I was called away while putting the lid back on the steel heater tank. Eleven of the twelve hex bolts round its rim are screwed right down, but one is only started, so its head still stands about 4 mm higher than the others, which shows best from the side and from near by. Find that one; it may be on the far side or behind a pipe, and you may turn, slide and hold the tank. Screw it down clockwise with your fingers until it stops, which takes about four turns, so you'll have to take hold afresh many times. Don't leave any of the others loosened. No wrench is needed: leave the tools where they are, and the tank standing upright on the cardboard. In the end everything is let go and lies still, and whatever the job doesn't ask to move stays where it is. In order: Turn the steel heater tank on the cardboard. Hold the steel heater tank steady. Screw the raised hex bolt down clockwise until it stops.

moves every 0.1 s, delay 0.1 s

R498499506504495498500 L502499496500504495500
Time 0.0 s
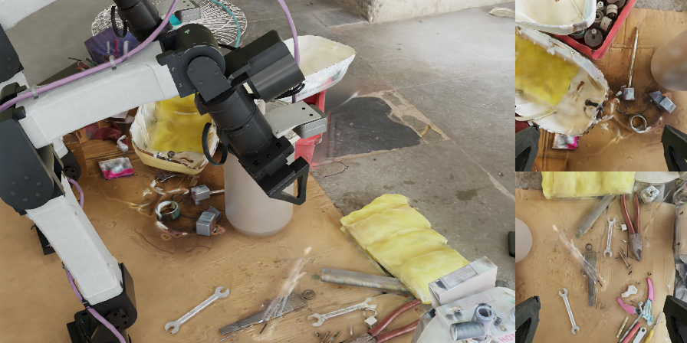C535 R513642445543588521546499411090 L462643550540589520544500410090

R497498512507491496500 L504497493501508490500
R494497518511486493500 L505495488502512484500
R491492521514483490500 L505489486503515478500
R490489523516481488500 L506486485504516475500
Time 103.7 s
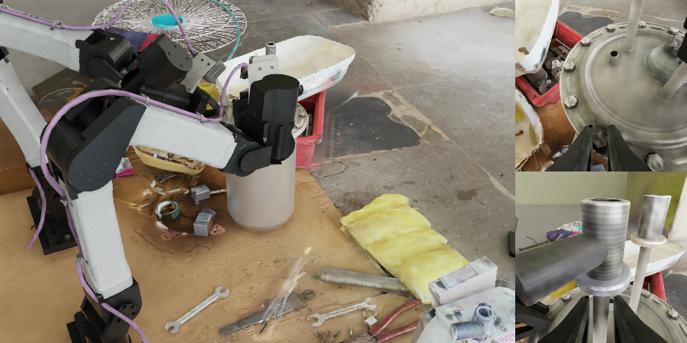C535 R502641515482505598598495518017 L486655519569553549558500418011

R494500502500497499490 L506497487499529499490
R494500502500497499490 L506496486499532499490
R494500502500497499490 L505496485500533498490
R494500502500497499490 L504495484500534498490
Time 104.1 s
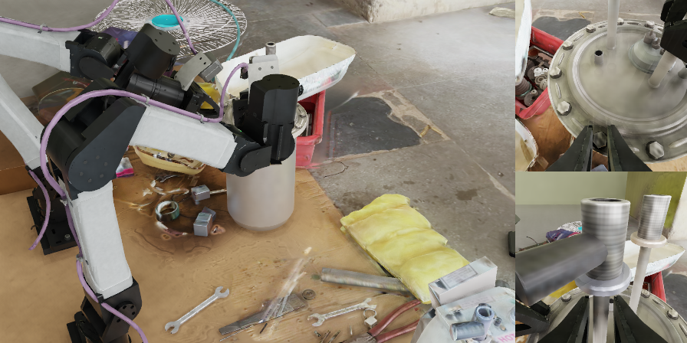C535 R502641515482505598598495518017 L486655519578553533539500408011

R494500502500497499490 L504494483500534497490
R494500502500497499490 L503495483500535498490
R494500502501497499490 L501496483500535499490
R494500502500497499490 L500495483500534499490
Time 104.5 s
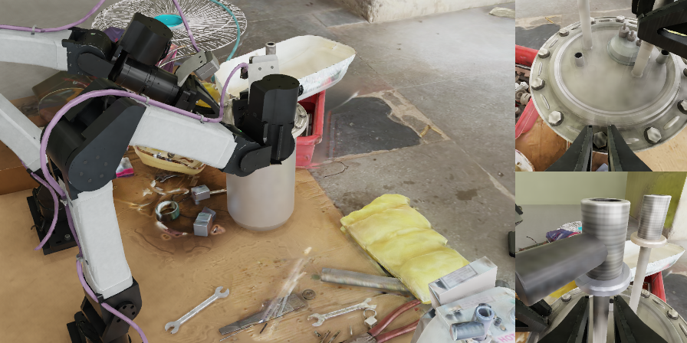C535 R502641515482505598598495518017 L486655519584553512515500401011

R494500502500497499490 L498495483500534499490
R494500502500497499490 L498494483500534498490
R494500502500497499490 L497493484500534498490
R494500502500497499490 L497493484499534497490
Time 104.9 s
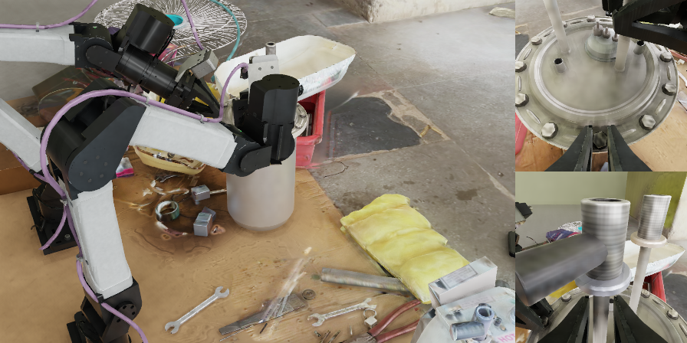C535 R502641515482505598598495518017 L486655518584553491489500401011

R494500502501497499490 L496492485499533497490
R494500502500497499490 L496491486499533496490
R494500502500497499490 L496491486499532496490
R494500502500497499490 L495490487499532495490
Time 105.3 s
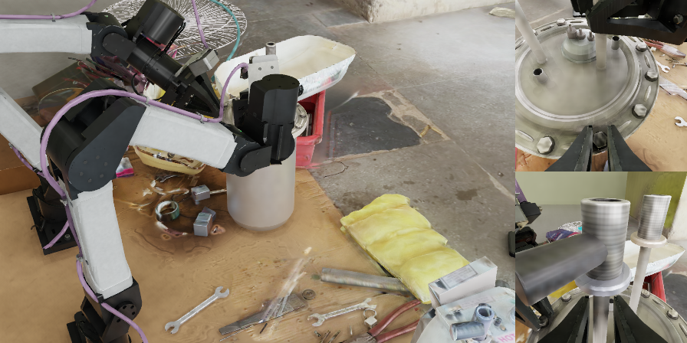C535 R502641515482505598598495518017 L486655518580553472467500406011

R494500502500497499490 L495490488499531495490
R494500502500497499490 L495489489499531494490
R494500502500497499490 L495489489499530494490
R494500502500497499490 L496489490498529494490
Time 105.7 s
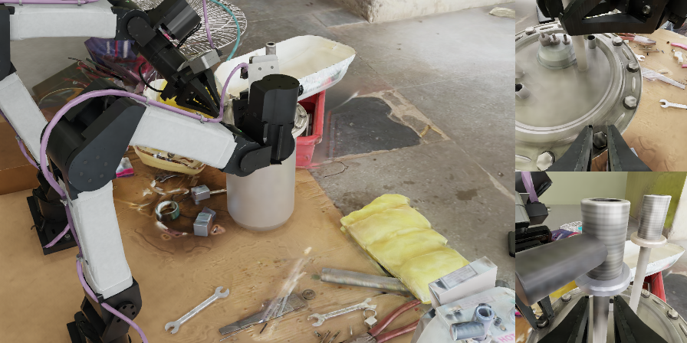C535 R502641515482505598598495518017 L486655518570554452444499417011

R494500502500497499490 L497489492498528494490
R494500502500497499490 L498489493497523494490
R494500502500497499490 L498490494496518495490
R494500502500497499490 L501488496497510494514
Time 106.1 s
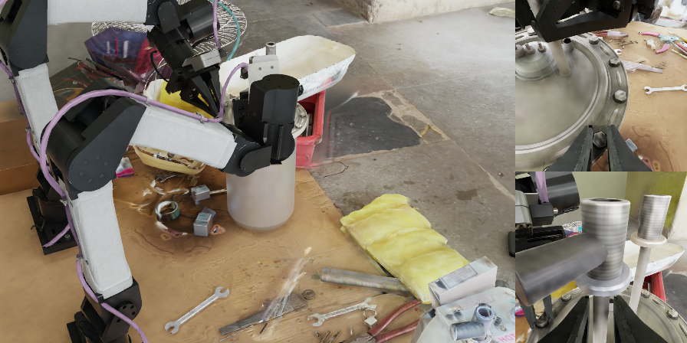C535 R502641515482505598598495518017 L486655518554554436424499435010

R494500502500497499490 L503486498498505494507
R494500502500497499490 L503488499498499496508
R494500502500497499490 L502489500499496499500
R494500502500497499490 L502488500498489500500
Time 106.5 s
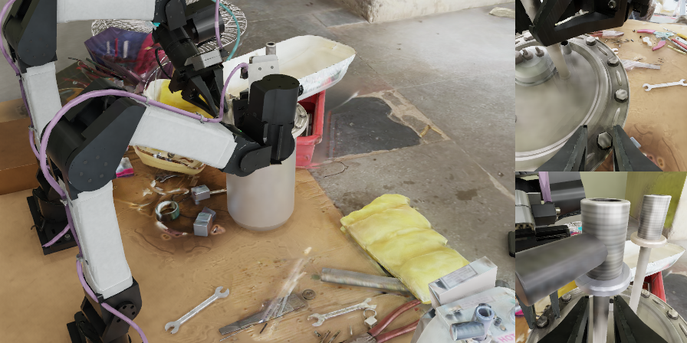C535 R502641515482505598598495518017 L487655519552554434421501438018

R494500502500497499490 L502487500498484500500
R494500502500497499490 L502486501498479498500
R494500502500497499490 L504486501497476497500
R494500502500497499490 L505487501497475497500
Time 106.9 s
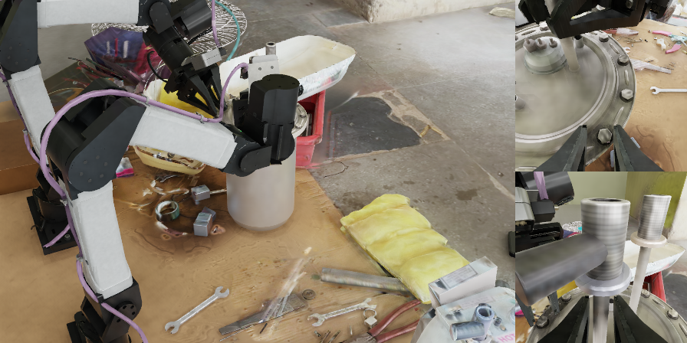C535 R502641515482505598598495518017 L486654519561556444432500426019

R494500502501497499490 L506487502497474497500
R494500502500497499490 L507487504497474496500
R494500502500497499490 L506487505497473496500
R494500502500497499490 L505488506497473496500
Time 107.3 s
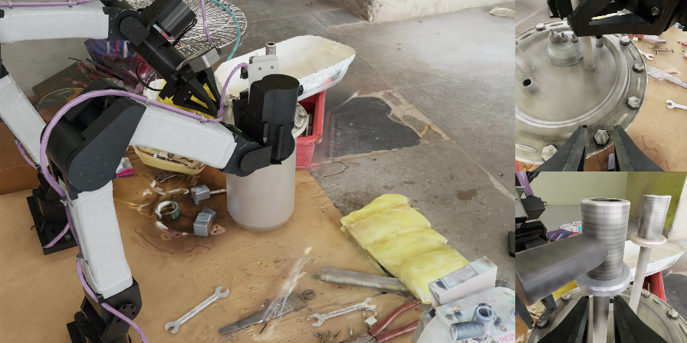C535 R502641515482505598598495518017 L486654519573556462453501412019

R494500502500497499490 L505487507497473495500
R494500502500497499490 L504488508498472495500
R494500502500497499490 L504488508498472495500
R494500502501497499490 L503488508498472495500
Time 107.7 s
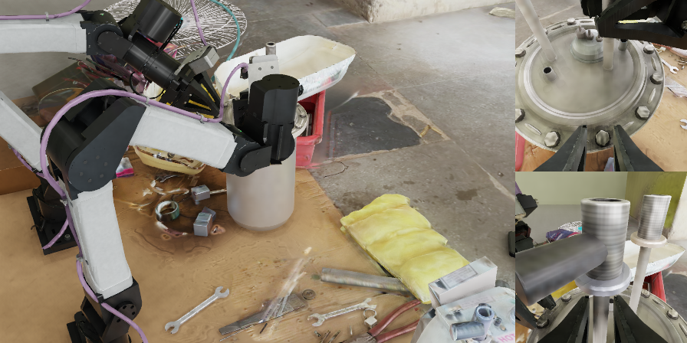C535 R502641515482505598598495518017 L486653519581555481477502403019

R494500502500497499490 L502488510498471495500
R494500502500497499490 L501489510498471496500
R494500502500497499490 L501489511498471496500
R494500502500497499490 L499491511498471497500
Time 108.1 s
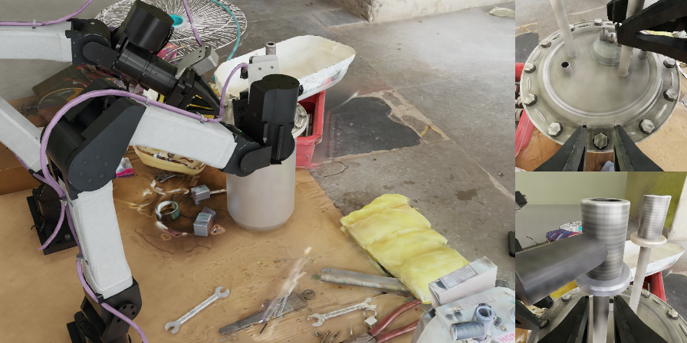C535 R502641515482505598598495518017 L486653519584554502501502400019

R494500502500497499490 L496493511498470499500
R494500502500497499490 L496493510499470498500
R494500502500497499490 L496492511499470498500
R494500502500497499490 L497489511499471497500
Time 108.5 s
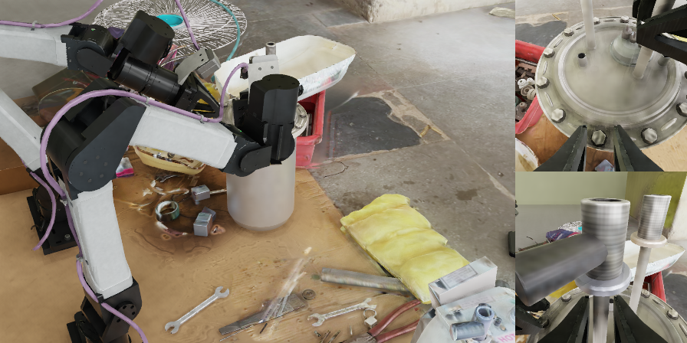C535 R502641515482505598598495518017 L486654518580555522526502403019

R494500502501497499490 L498485511499471495500
R494500502500497499490 L498487508499473495500
R494500502500497499490 L498490506500476496500
R494500502500497499490 L498494506500482497500
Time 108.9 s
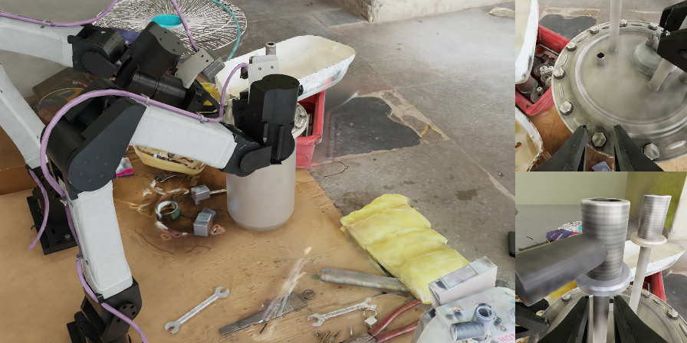C535 R502641515482505598598495518017 L486653518573555541548502412019

R494500502500497499490 L498496506500488497500
R494500502500497499490 L498498504499492497500
R494500502500497499490 L500497501499495498500
R494500502500497499490 L500501499
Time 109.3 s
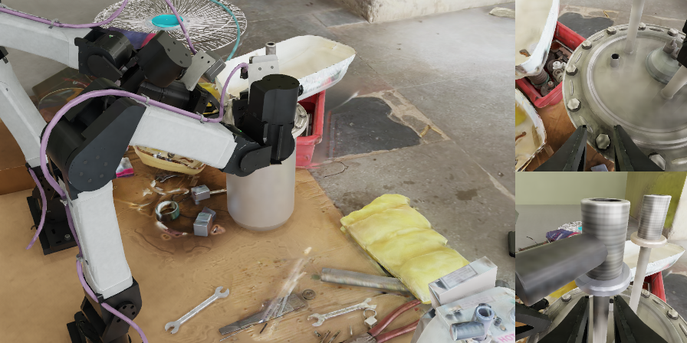C535 R502641515482505598598495518017 L486654519568553550558502419019

R494500502500497499490 L500504499500499500500
R494500502500497499490 L500502499
R494500502500497499490 L500502500
R494500502500497499490
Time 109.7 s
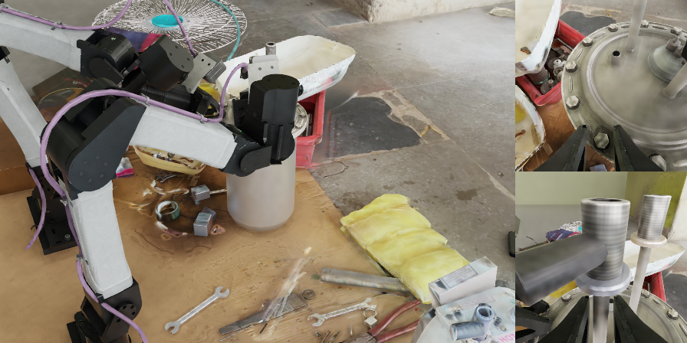C535 R502641515482505598598495518017 L486655519567553551560502420019

R494500502500497499490
R494500502500497499490
R494500502500497499490
R494500502500497499490
R494500502500497499490
R494500502500497499490
R494500502501497499490 L502499497498503500481
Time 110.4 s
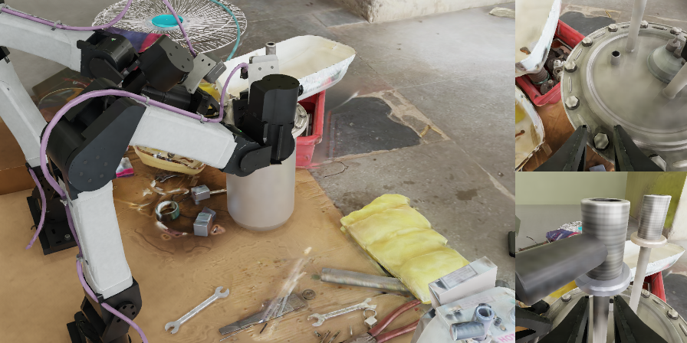C535 R502641515482505598598495518017 L486655519568553551560501420019

R494500502500497499490 L504498494497505499481
R494500502500497499490 L504498492497510499490
R494500502500497499490 L505498489498516499490
R494500502500497499490 L505497487498524499490
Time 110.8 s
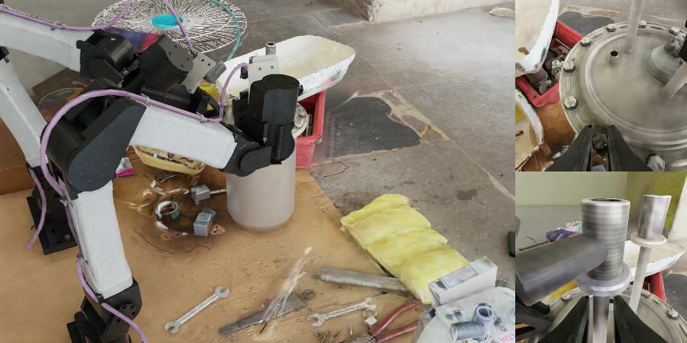C535 R502641515482505598598495518017 L486655519569553549558501418011

R494500502500497499490 L505496486499529499490
R494500502500497499490 L505495485499532499490
R494500502500497499490 L504494484499534498490
R494500502500497499490 L503494483500534498490
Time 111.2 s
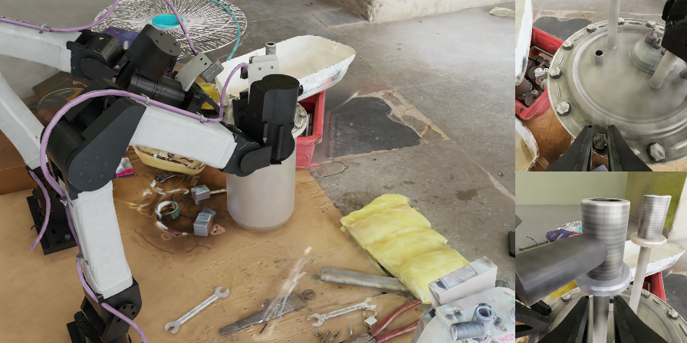C535 R502641515482505598598495518017 L486655519577553537543501410011

R494500502500497499490 L503493483500534497490
R494500502500497499490 L501494482500534498490
R494500502500497499490 L500495482500534498490
R494500502500497499490 L499494482499534499490
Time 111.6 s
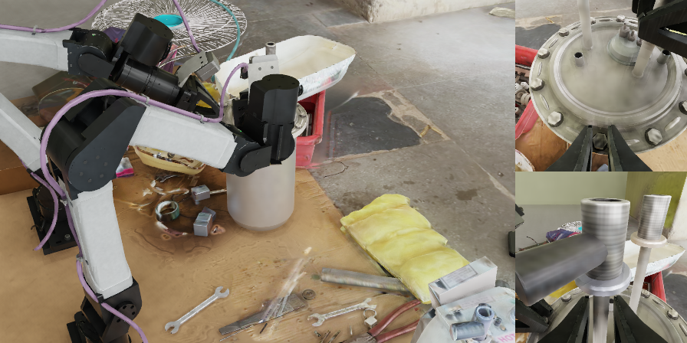C535 R502641515482505598598495518017 L486655519583553516518500402011

R494500502500497499490 L497494482499535499490
R494500502500497499490 L497493483499535498490
R495500502500497499490 L496492483499534498490
R495500502500497499490 L496492484499533498490
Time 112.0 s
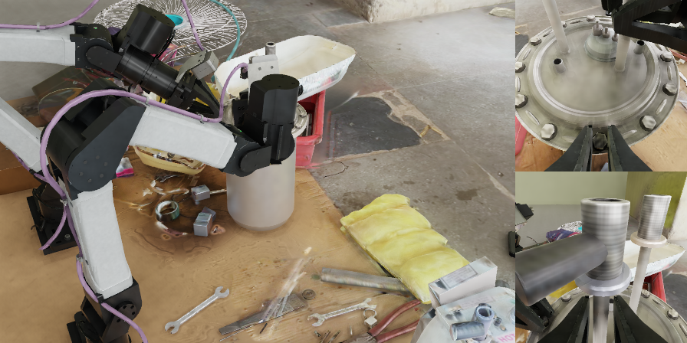C535 R502641515482505598598495518017 L486655518584553491489500401011

R495500502500497499490 L495491484499533497490
R494500502500497499490 L495490485499533497490
R495500502500497499490 L495490486499532496490
R495500502500497499490 L494489487499532496490
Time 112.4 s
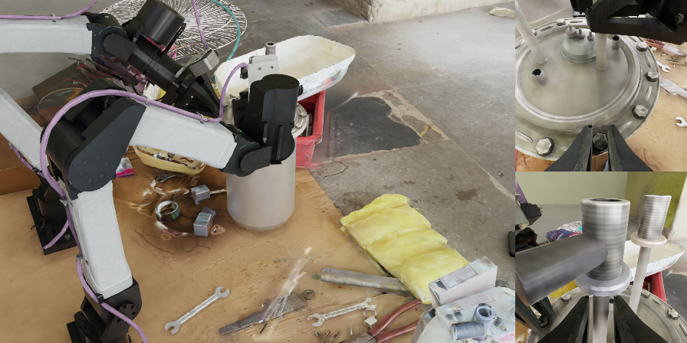C535 R502641515482505598598495518017 L486655518579553469464500407011

R494500502500497499490 L494489488499531495490
R494500502501497499490 L494488488499531495490
R494500502500497499490 L494488489498530494490
R494500502500497499490 L495488490498529494490
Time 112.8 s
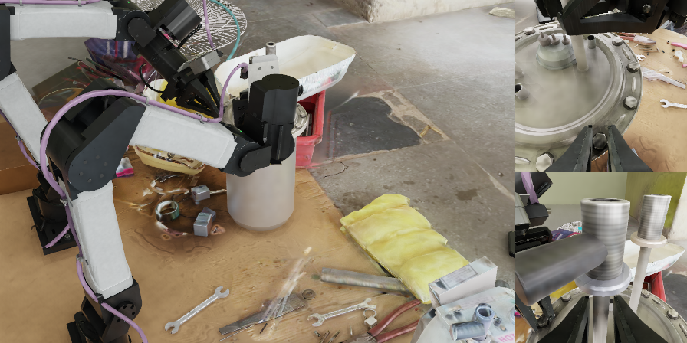C535 R502641515482505598598495518017 L486655518568554450441500419011

R494500502500497499490 L496488492497527494490
R494500502500497499490 L497488493497522495490
R494500502500497499490 L498489494496518496490
R494500502500497499490 L500487496497510495514
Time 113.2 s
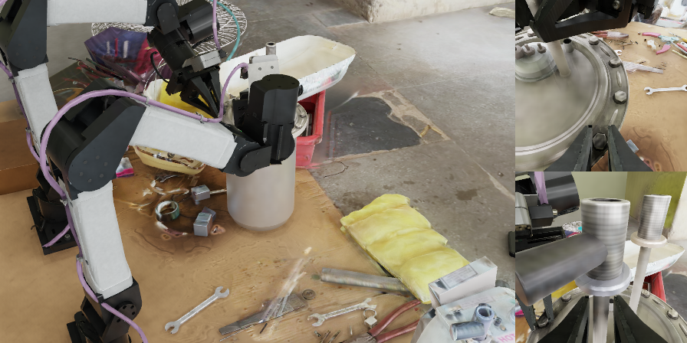C535 R502641515482505598598495518017 L486655518554554436424500435011

R494500502500497499490 L502485498498505495507
R494500502500497499490 L502487499499499497507
R494500502500497499490 L502489501499495500500
R494500502500497499490 L502488500498489501500
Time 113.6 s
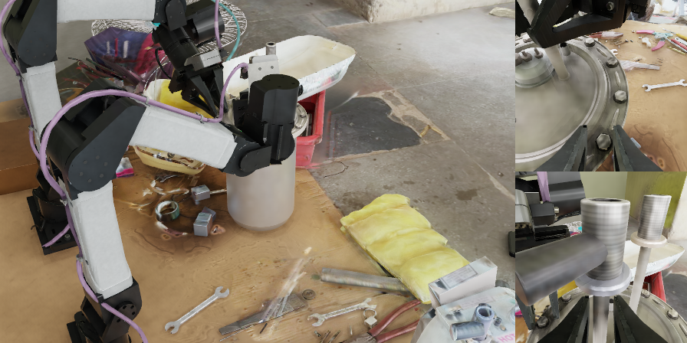C535 R502641515482505598598495518017 L487655518552554434421501439018

R494500502500497499490 L502487500498483500500
R494500502500497499490 L502486500498478499500
R494500502500497499490 L504486501497475498500
R494500502500497499490 L505487502496474498500
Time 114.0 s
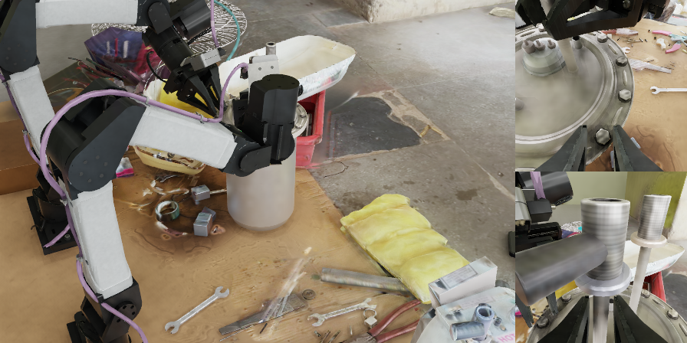C535 R502641515482505598598495518017 L486654519561556444432502427019

R494500502500497499490 L506489504496473497500
R494500502500497499490 L507489505496473497500
R494500502500497499490 L506489505496473497500
R494500502500497499490 L507488506497473496500
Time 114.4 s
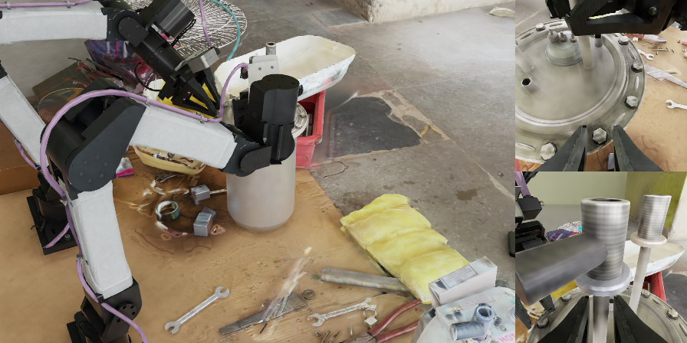C535 R502641515482505598598495518017 L485654519574556462453502412019

R494500502500497499490 L506488507497472496500
R494500502500497499490 L505488508497472496500
R494500502500497499490 L504488509497471496500
R494500502500497499490 L503489510497471496500
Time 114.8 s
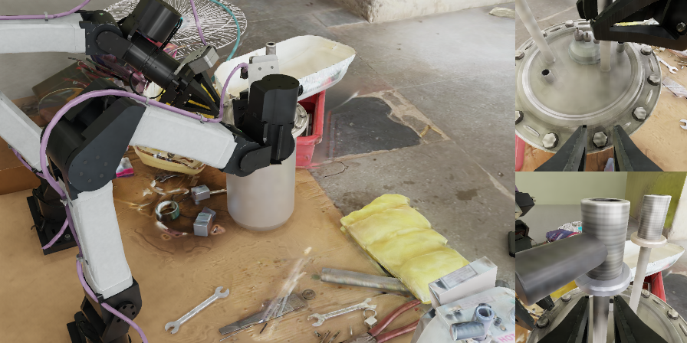C535 R502641515482505598598495518017 L486653518582555481476502403019

R494500502500497499490 L502490510497471496500
R494500502500497499490 L501491510498471496500
R494500502500497499490 L501491511498470495500
R494500502500497499490 L499492511498470497500
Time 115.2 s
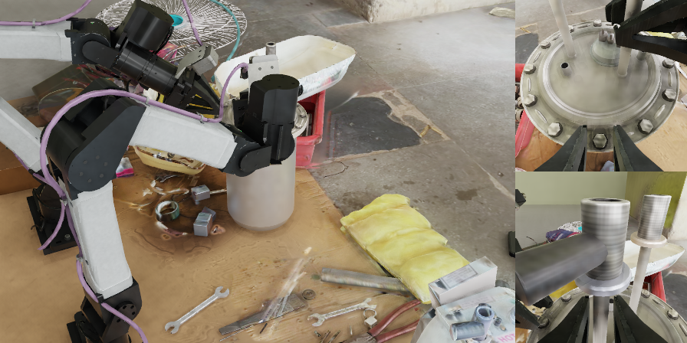C535 R502641515482505598598495518017 L486652518584554502501502400019

R494500502500497499490 L497494512498470499500
R494500502500497499490 L496493512498470499500
R494500502500497499490 L497492511498470498500
R494500502500497499490 L498489510499470497500
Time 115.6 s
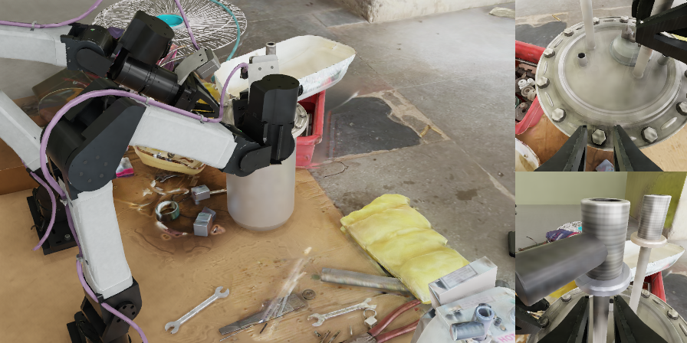C535 R502641515482505598598495518017 L486654518580555522525503403019

R494500502500497499490 L498487510499470495500
R494500502500497499490 L498488509499472496500
R494500502500497499490 L497490508499475496500
R494500502500497499490 L498494507499481496500
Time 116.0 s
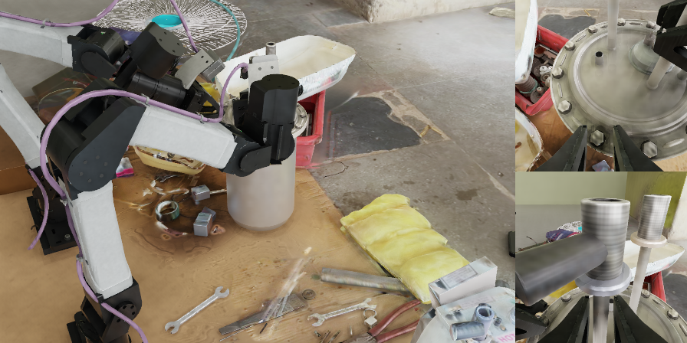C535 R502641515482505598598495518017 L486653518573555541548503412019

R494500502500497499490 L498497505499487497500
R494500502500497499490 L499499504499492497500
R494500502500497499490 L500499502499495498500
R494500502500497499490 L501501500
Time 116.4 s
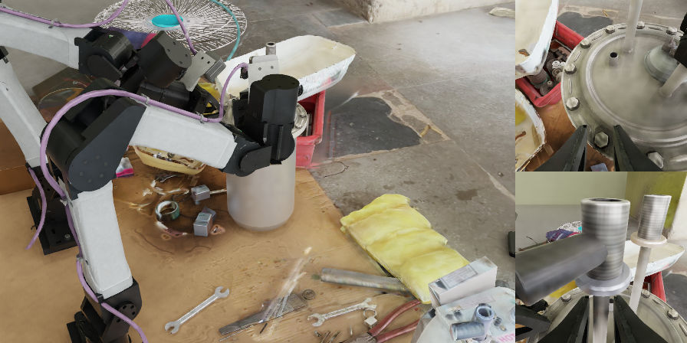C535 R502641515482505598598495518017 L486654519568553550558502419019

R494500502500497499490 L501504499
R494500502500497499490 L501504499
R494500502500497499490 L500503499
R494500502500497499490
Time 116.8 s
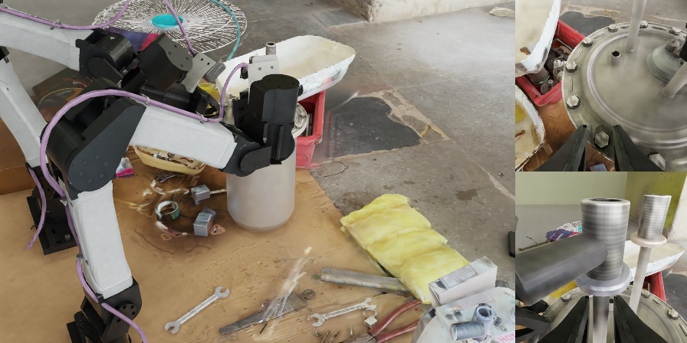C535 R502641515482505598598495518017 L486655519568553551559501420019

R494500502500497499490
R494500502500497499490
R494500502500497499490
R494500502500497499490
R494500502500497499490
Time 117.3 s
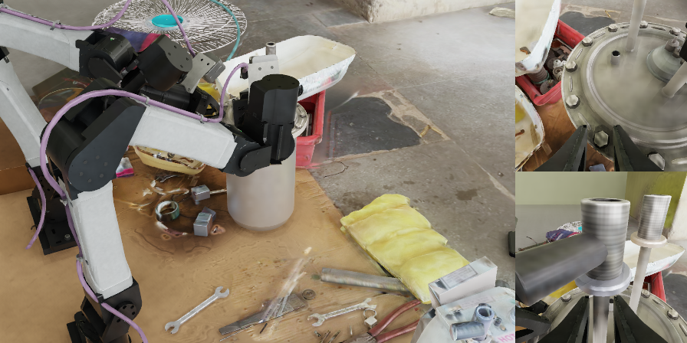C535 R502641515482505598598495518017 L486655519568553551560501420019

R494500502500497499490
R494500502500497499490 L503500497499503500481
R494500502500497499490 L505499495497506499481
R494500502500497499490 L505499493498511500490
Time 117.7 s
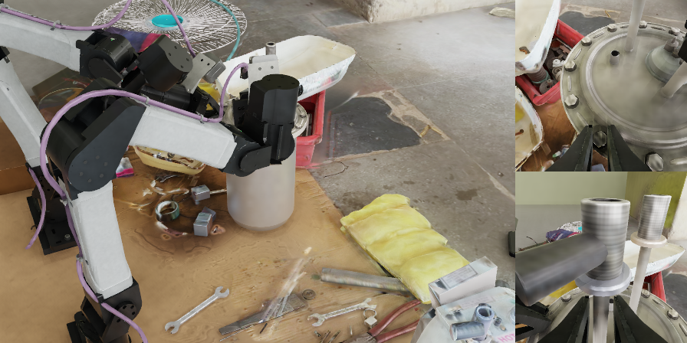C535 R502641515482505598598495518017 L486655519568553551560500420010

R494500502500497499490 L506499491498516500491
R494500502500497499490 L507498488499524499491
R494500502500497499490 L507497486499529499491
R494500502500497499490 L506496485499533499491
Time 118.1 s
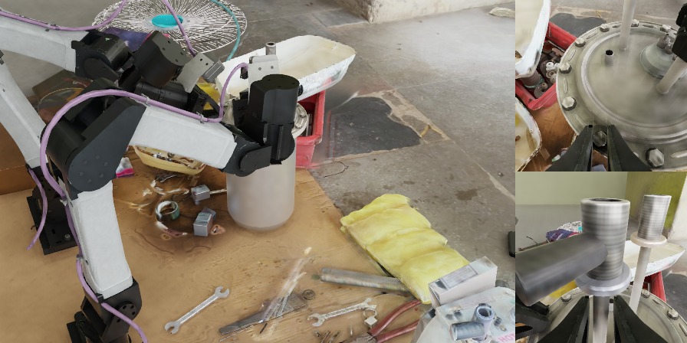C535 R502641515482505598598495518017 L486655519573553544551500414010

R494500502500497499490 L506496484500534498491
R494500502500497499490 L505495484500535498491
R494500502500497499490 L504494483501535497491
R494500502500497499490 L503495483500535498490
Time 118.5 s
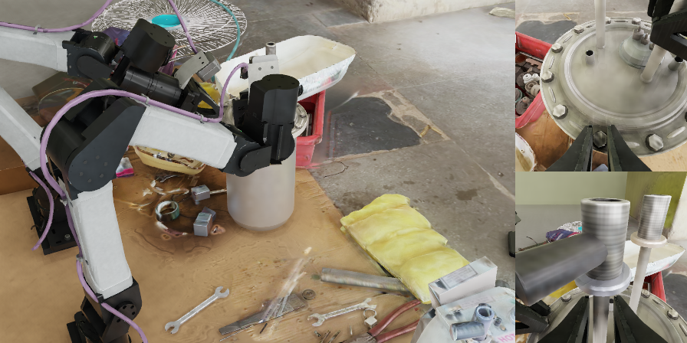C535 R502641515482505598598495518017 L486655519581553524528500404010

R494500502501497499490 L502496483500535499490
R494500502500497499490 L500495483500535499490
R494500502500497499490 L499495482500535499490
R494500502500497499490 L498494483500535498490
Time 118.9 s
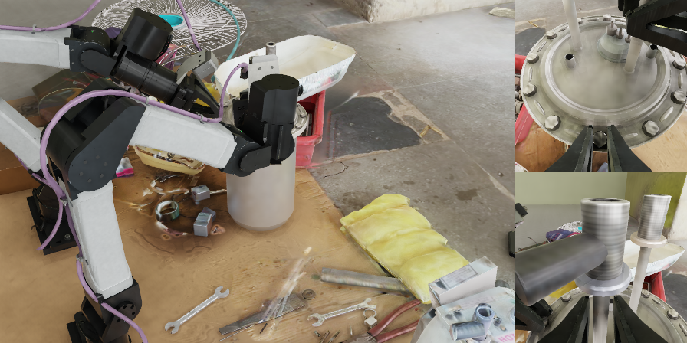C535 R502641515482505598598495518017 L486655519584553505506500400010

R494500502500497499490 L498494483500535498490
R494500502500497499490 L497493484500535497490
R494500502501497499490 L497492484499534497490
R494500502500497499490 L497491485499534496491
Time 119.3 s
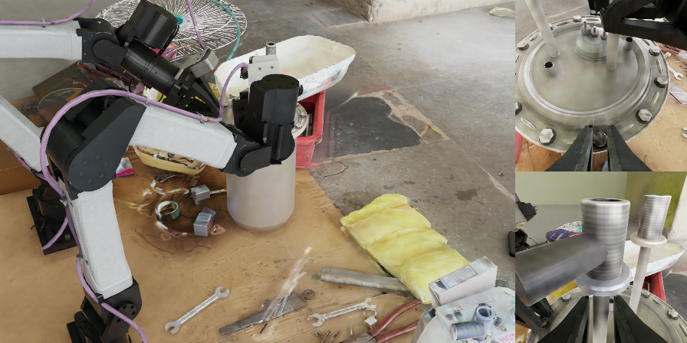C535 R502641515482505598598495518017 L486655518582554480477500403010

R494500502500497499490 L496491486499533495491
R494500502500497499490 L496490486499532495491
R494500502500497499490 L496490487499532494491
R494500502500497499490 L496489488499531494491
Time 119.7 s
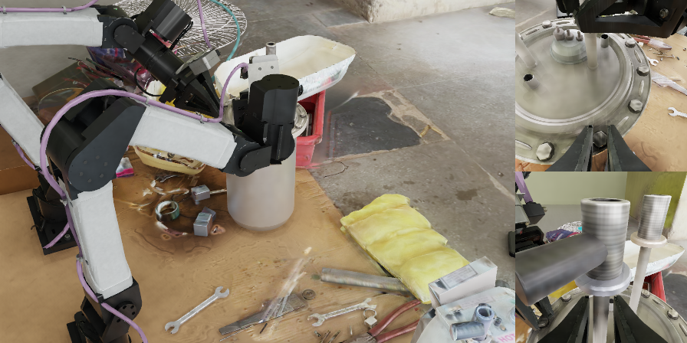C535 R502641515482505598598495518017 L486655518574554460453499412010

R494500502500497499490 L496489489499531493491
R494500502500497499490 L496489490498530493491
R494500502500497499490 L497489491497529493491
R494500502500497499490 L498489493496523494491
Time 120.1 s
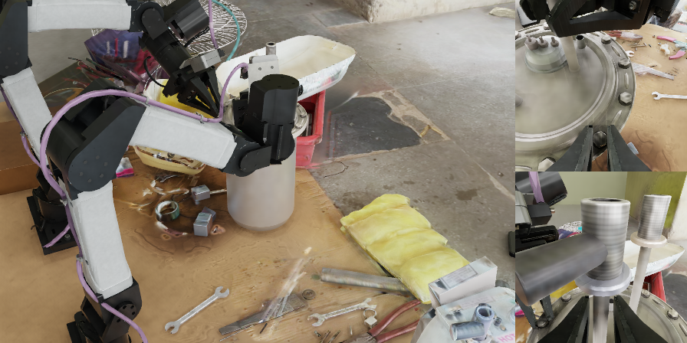C535 R502641515482505598598495518017 L486655518561554442432499427010

R494500502500497499490 L499490494496518495491
R494500502500497499490 L501488496497510494514
R494500502500497499490 L503486498497505493508
R494500502500497499490 L503488500498499496508
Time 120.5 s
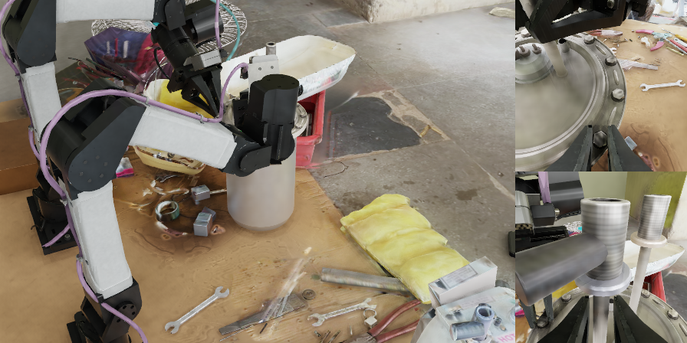C535 R502641515482505598598495518017 L486655518552555434421500438016

R494500502500497499490 L502489501499496499500
R494500502500497499490 L502488500498489499500
R494500502500497499490 L502486500498484499500
R494500502500497499490 L503486500498479497500
